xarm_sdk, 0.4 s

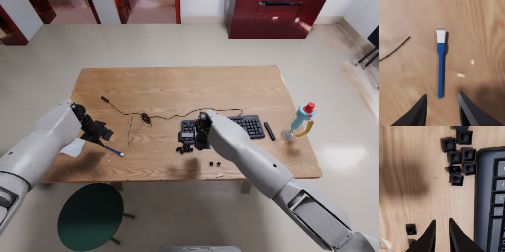R 558 11 72, -1 11 -99, 100 1 -1, 15. L 583 450 80, -11 -23 -97, -91 42 0, 34. Base. Head 0 56. Camera 158 60 842, 56 0 -83, -1 -100 0
right.set_servo_cartesian([558.5, 10.6, 71.8, -179.6, -6.1, 90.5])
right.set_gripper_position(139)
left.set_servo_cartesian([583.5, 450.3, 80.5, 179.9, -14.8, -114.5])
left.set_gripper_position(321)
base.move(0.0, 0.0, 0.0)
head.move(0.0, 55.6)

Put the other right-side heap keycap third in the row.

right.set_servo_cartesian([582.0, 44.2, 70.2, -180.5, -6.1, 90.4])
right.set_gripper_position(135)
left.set_servo_cartesian([583.4, 450.4, 80.6, 179.8, -14.8, -114.5])
left.set_gripper_position(318)
